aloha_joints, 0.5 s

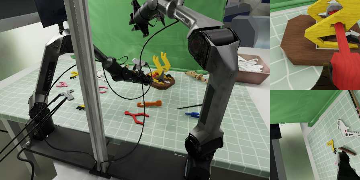R joints 41 93 -101 2 43 79, 360 30 364, 60 60 -53, -28 -46 -84, 23. L joints -44 117 -64 -40 -28 25, 427 -31 77, 81 -39 -43, -43 -90 1, 44. Camera -390 -207 531, 81 25 -54, 29 -96 0
[-0.776, 2.045, -1.110, -0.699, -0.493, 0.437, 0.44, 0.719, 1.629, -1.764, 0.028, 0.746, 1.383, 0.23]

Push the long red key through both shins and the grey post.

[-0.765, 2.061, -1.150, -0.705, -0.465, 0.463, 0.00, 0.719, 1.629, -1.764, 0.028, 0.746, 1.383, 0.23]
